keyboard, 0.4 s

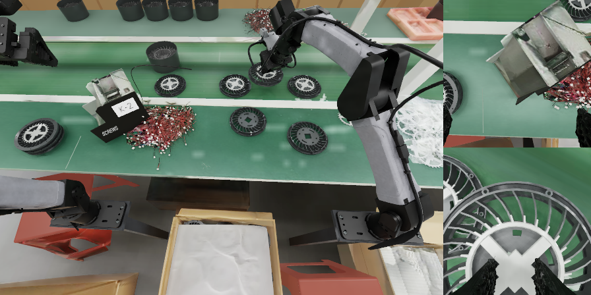R 162 474 622, -18 89 42, 91 0 40, 31. L -431 248 375, 0 89 46, 100 2 -4, 94. Camera 557, -2 86 50, 100 3 0

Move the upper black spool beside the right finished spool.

R> d9 f10 w15 i2 e1 j1 x31
